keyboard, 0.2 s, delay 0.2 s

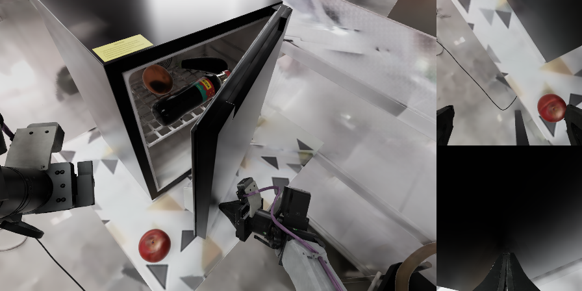R 64 571 228, -79 39 47, 60 35 72, 0. L -241 378 178, -12 87 47, 98 2 20, 90. Camera 697, 7 80 60, 100 -8 0

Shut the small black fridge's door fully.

R> a26 r11 w13 i2 q1
